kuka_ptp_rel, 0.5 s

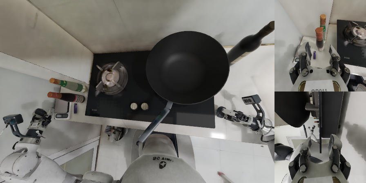R joints -138 -27 121 -105 64 -13 67, 315 -274 103, 38 93 0, 0 0 -100, 56. L joints 125 -54 -171 -116 12 -21 -69, 285 611 267, 91 13 -40, 14 -99 0, 62. Camera 302 -1 733, 17 24 -96, 4 -97 -23

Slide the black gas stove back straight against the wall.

R: PTP_REL {A1 -6.34, A2 -8.24, A3 7.77, A4 -3.91, A5 -1.81, A6 1.16, A7 -0.64}
R: GRIP(62.8)
L: GRIP(62.7)
